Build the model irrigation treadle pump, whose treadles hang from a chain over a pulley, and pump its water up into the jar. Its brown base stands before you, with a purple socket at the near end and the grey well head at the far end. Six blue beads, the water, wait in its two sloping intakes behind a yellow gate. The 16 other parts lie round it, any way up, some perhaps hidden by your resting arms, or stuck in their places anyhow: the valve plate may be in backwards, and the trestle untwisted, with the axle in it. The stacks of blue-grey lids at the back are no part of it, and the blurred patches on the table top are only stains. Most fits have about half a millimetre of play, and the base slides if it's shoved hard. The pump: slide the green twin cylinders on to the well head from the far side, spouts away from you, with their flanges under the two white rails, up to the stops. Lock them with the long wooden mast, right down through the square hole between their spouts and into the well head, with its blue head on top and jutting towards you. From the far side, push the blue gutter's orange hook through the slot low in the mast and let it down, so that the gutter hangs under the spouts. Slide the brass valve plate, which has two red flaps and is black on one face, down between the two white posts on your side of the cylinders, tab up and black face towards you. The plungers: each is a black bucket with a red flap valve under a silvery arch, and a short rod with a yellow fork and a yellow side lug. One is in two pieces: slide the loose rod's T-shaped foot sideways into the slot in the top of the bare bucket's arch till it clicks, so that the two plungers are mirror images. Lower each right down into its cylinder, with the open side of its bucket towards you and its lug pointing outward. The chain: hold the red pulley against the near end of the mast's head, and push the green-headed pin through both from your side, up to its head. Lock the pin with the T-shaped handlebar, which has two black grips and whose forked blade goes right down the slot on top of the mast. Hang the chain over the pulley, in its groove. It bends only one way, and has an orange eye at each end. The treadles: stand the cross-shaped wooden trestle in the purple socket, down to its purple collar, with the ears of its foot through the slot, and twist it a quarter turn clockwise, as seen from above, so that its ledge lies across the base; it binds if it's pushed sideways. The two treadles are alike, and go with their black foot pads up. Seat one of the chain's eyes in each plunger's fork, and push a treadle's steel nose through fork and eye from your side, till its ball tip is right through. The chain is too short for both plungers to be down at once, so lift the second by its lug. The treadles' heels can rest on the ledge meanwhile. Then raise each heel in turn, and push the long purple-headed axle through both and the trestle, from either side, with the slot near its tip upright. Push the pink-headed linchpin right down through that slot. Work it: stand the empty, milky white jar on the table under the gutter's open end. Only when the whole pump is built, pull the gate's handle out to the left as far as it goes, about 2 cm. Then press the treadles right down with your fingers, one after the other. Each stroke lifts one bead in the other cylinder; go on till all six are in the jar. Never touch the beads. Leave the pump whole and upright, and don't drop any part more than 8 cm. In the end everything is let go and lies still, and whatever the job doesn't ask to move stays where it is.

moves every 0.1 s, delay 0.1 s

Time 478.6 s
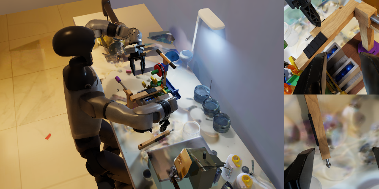C548 R516740421497599513462486591059e499674384 L495708467508554416405530510030e447681514

R498509493493490490500 L512504515484484507500
R498507494494491492500 L513506515484483506500
R499505495497495495500 L514508516485483506500
R499503498498497497500 L515509517485483506500
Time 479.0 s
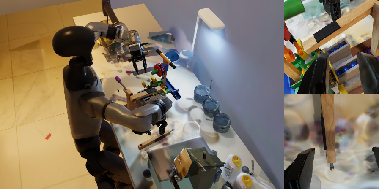C548 R515742419507600506451498587059e498674382 L499711472520540410403520487027e445684514

L515512518486482505500
L514513516487483505500
L511508511491488503500
L509506509493490502500
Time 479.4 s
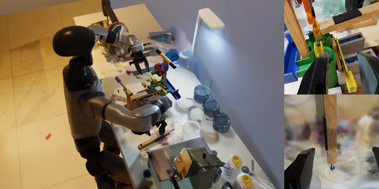C548 R515742418508600505450500587059e498674382 L504717478536529411407509465027e444688515

L508507508494491501500
L507508507494491502500
L506506506495493501500
L504503504496495501500
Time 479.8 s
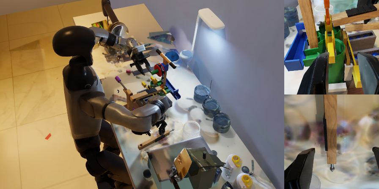C548 R515743418509600505449500586059e498674382 L506720480544525414410504456027e444691515

L504502503497496500500
L504502503497496500500
L504504503497496500500
L504504503497496501500
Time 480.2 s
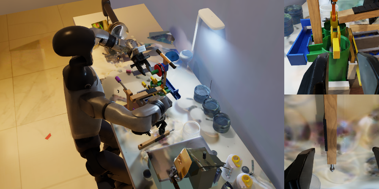C548 R515743418509600505449500586059e498674382 L507722481547523415412502452027e444692515

L504504502497496501500
L503503502497496501500
L502501502498497500500
L502499501
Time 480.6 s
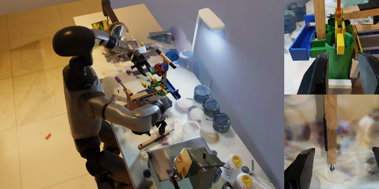C548 R515743418509600505449500586059e498674382 L508723482550522416414500449027e445693514

hold
hold
hold
hold
R500508500 L503501495499500500493
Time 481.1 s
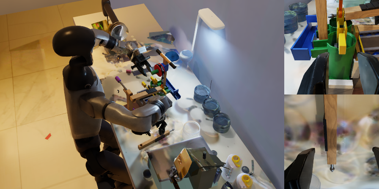C548 R515743418509600505449500586059e498674382 L508723482551521417415500448027e445693514

R500516501 L507503489499500500493
R501518501 L507503488
R502516501 L506503489
R503514500 L505502490
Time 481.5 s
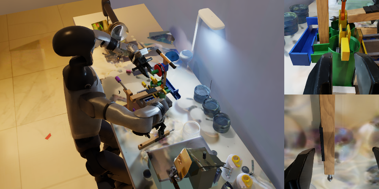C548 R515748419508600505449500586059e499677383 L510724480552520417415499447020e446694514

R502514500 L504502490
R501508501 L502501493501501500480
R499502503 L500501496501501500480
R498498504 L500500498501501500494
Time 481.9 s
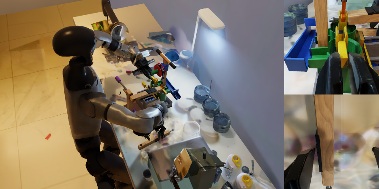C548 R515752419509600505449500586059e500679384 L512725477552520417415499447007e448695514

R496497505 L500500498501500500493
R496496506 L500500498501500500493
R496496506
R496496507
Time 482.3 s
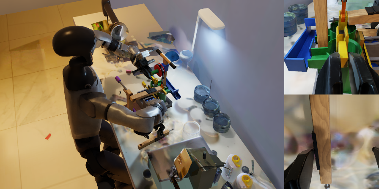C548 R514751421509600504449501586059e500679385 L512725477552520417415499447008e448695514

R496495507
R498495505
R499496502
R501497498
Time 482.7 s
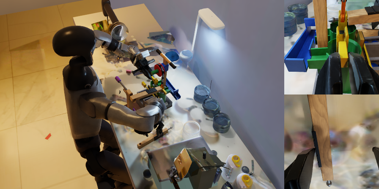C548 R513750422509599504449501586059e500678385 L512725477552521417415500447008e448694514

R502498496
R503498494
R504499494
R505499494
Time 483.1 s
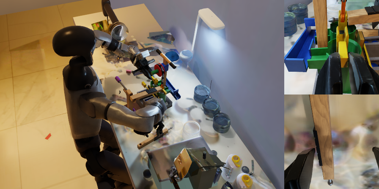C548 R513750421508600505449500586059e500678384 L512725477552521417415500447008e448694514

R505500494
R503500494
R502500496
R501500497
